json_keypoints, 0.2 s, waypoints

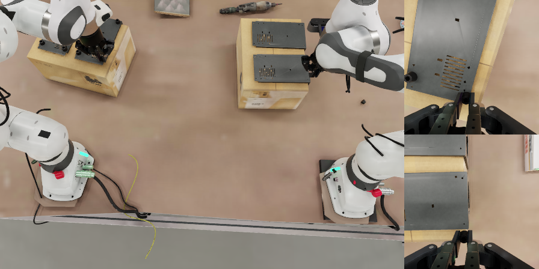R 308 -345 224, -3 -1 -100, 5 -100 0, 16. L 345 407 196, -2 -1 -100, 4 -100 1, 16. Camera -278 22 1205, 33 1 -94, 5 -100 1
{"right": {"points": [311.9, -344.8, 344.3, 307.4, -327.5, 224.3, 309.2, -363.2, 224.5]}, "left": {"points": [347.9, 407.9, 316.3, 346.2, 388.9, 196.5, 344.6, 424.4, 196.1]}}

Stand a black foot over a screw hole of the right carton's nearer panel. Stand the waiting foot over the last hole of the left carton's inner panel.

{"right": {"points": [314.1, -340.9, 337.5, 312.5, -331.1, 217.5, 312.9, -351.6, 217.5]}, "left": {"points": [353.2, 412.0, 310.4, 352.6, 402.1, 190.4, 352.2, 422.1, 190.4]}}
